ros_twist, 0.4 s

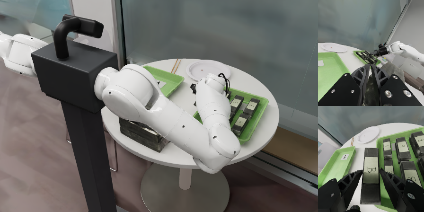R 516 -219 140, 66 35 -66, 11 -92 -37, 41. L 350 73 238, 55 -82 -14, -74 -56 37, 0. Camera -537 -608 922, 69 41 -60, 50 -86 -1

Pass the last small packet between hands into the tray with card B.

right_twist: {linear: {x: 0.008, y: -0.086, z: -0.082}, angular: {x: -0.79, y: 0.32, z: -0.21}}
right_gripper: {position: 0.026}
left_twist: {linear: {x: -0.145, y: 0.088, z: -0.031}, angular: {x: 0.36, y: -0.35, z: 0.37}}
left_gripper: {position: 0.000}
